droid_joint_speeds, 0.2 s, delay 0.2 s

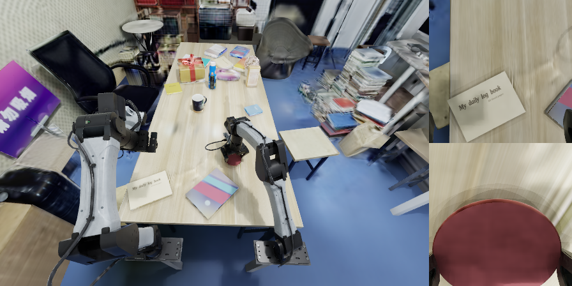R joints 21 140 122 -75 -1 1, 430 -78 26, -5 1 -100, 35 -94 -2, 89. L joints 12 76 99 -83 6 11, 274 290 314, 51 0 -86, -1 -100 0, 98. Camera -113 34 802, 64 -1 -77, 2 -100 3

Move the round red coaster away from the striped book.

[0.00, -0.03, -0.06, 0.04, 0.01, -0.02, 0.51, 0.00, 0.00, 0.00, 0.00, 0.00, 0.00, 0.00]
